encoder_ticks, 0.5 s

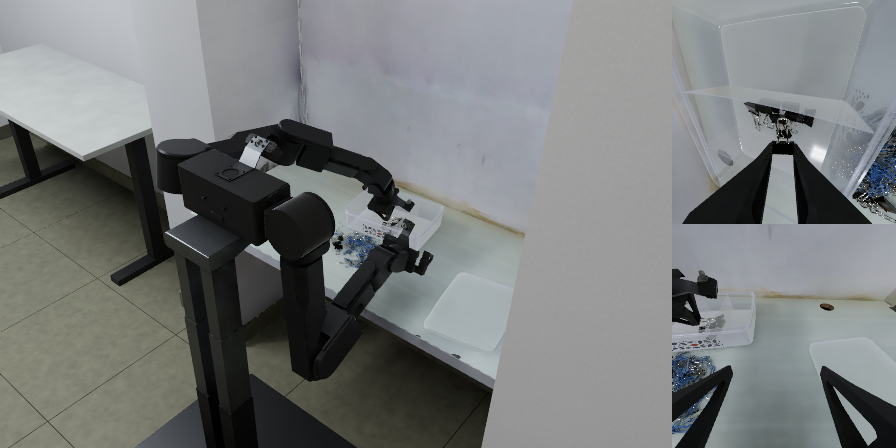R joints 1 5 -2 -113 -5 0 43, 443 -231 120, 93 0 -36, 0 -100 1, 99. L joints 79 2 -113 41 63 -24 -52, 609 -10 64, 34 4 -94, -93 -14 -35, 24. Camera -818 -1002 1214, 63 53 -56, 65 -76 0
2065,2108,2027,758,1990,2045,2538,99,2950,2069,767,2519,2769,1778,1460,24

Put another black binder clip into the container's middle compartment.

2065,2108,2027,758,1990,2045,2538,99,2928,2096,756,2449,2757,1752,1490,0
